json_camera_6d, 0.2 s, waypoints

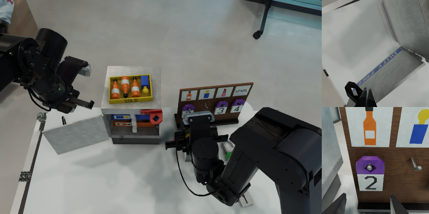R 87 46 783, -13 -64 76, 99 -10 8, 46. L -229 4 680, 7 38 92, 93 30 -20, 0. Camera 780, 1 -58 -82
{"right": {"position": [0.087, 0.046, 0.783], "rotation": [-0.024, -0.763, -0.646, 0.991, -0.102, 0.084], "gripper": 0.046}, "left": {"position": [-0.229, 0.004, 0.680], "rotation": [0.353, -0.873, 0.336, 0.933, 0.301, -0.198], "gripper": 0.000}}

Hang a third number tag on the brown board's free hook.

{"right": {"position": [0.085, 0.044, 0.788], "rotation": [-0.024, -0.764, -0.645, 0.991, -0.103, 0.085], "gripper": 0.046}, "left": {"position": [-0.229, 0.004, 0.680], "rotation": [0.353, -0.873, 0.336, 0.933, 0.301, -0.198], "gripper": 0.000}}
